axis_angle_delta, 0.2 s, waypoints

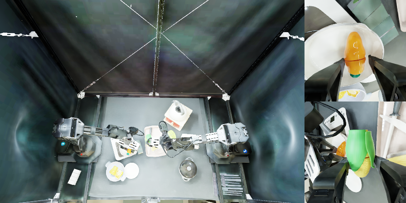R 18 32 123, 23 64 -73, 8 -76 -64, 40. L -23 163 59, -20 -10 -97, -36 -92 17, 38. Camera -248 43 1250, 45 -2 -89, 0 -100 3

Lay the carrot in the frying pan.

right position: -1.3 0.9 0.9; rotation: 0.87 -0.15 -0.48 2.4; gripper: 3.4
left position: 0.3 0.1 1.1; rotation: -0.93 -0.16 0.34 0.3; gripper: 4.6
